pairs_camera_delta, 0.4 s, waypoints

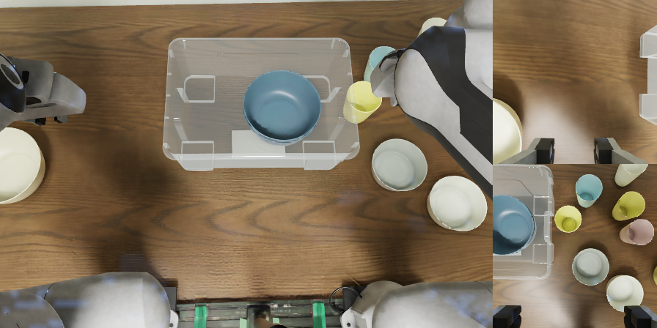R 280 -101 638, -1 33 95, 100 -2 1, 78. L -368 -85 771, 19 30 93, 98 -8 -17, 31. Camera 891, 1 -32 -95

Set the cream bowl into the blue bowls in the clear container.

L: position x=-122 y=+25 z=-5 rotation rx=-0.5 ry=-0.1 rz=+0.3 grip=+1
